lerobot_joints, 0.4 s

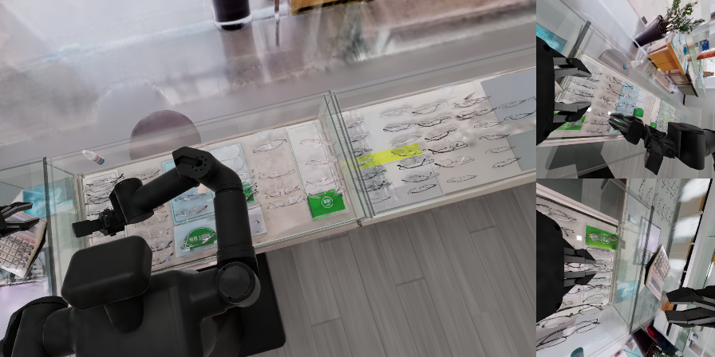R joints 100 -175 -74 -104 -74 35 -15, 297 236 40, 13 68 -72, 98 2 21, 15. L joints 24 62 32 -109 22 23 -81, 366 402 147, 24 -67 -70, -94 -34 0, 49. Camera 42 -313 1155, 24 -5 -97, -25 -97 -1
{"right_j1.pos": 100.2, "right_j2.pos": -174.7, "right_j3.pos": -74.3, "right_j4.pos": -103.6, "right_j5.pos": -74.0, "right_j6.pos": 35.2, "right_j7.pos": -15.4, "right_grip.pos": 14, "left_j1.pos": 24.1, "left_j2.pos": 62.1, "left_j3.pos": 31.9, "left_j4.pos": -108.9, "left_j5.pos": 21.7, "left_j6.pos": 23.4, "left_j7.pos": -80.9, "left_grip.pos": 46}

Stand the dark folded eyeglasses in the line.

{"right_j1.pos": 97.2, "right_j2.pos": -163.8, "right_j3.pos": -78.9, "right_j4.pos": -117.5, "right_j5.pos": -77.0, "right_j6.pos": 40.2, "right_j7.pos": -17.1, "right_grip.pos": 15, "left_j1.pos": 24.1, "left_j2.pos": 62.1, "left_j3.pos": 31.9, "left_j4.pos": -108.9, "left_j5.pos": 21.7, "left_j6.pos": 23.4, "left_j7.pos": -80.9, "left_grip.pos": 47}
